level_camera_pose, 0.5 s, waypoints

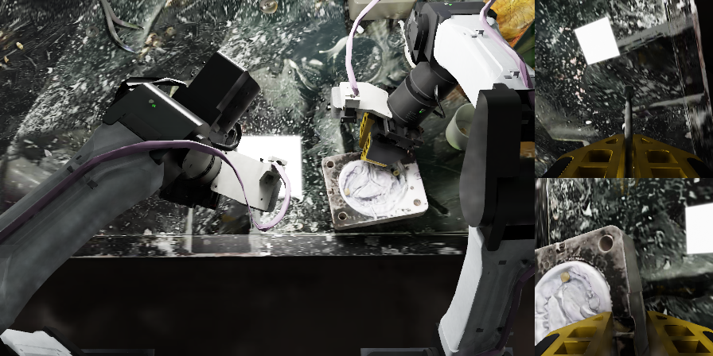R 154 811 317, -43 85 -31, 0 34 94, 22. L -69 720 243, 10 98 14, -28 17 -94, 5. Camera 861, 0 95 32, 100 0 0
R539703329457585469500534594022 L483680311510598514472517406005

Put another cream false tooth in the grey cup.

R540703328458585469501535594021 L483680311510598514472517406000
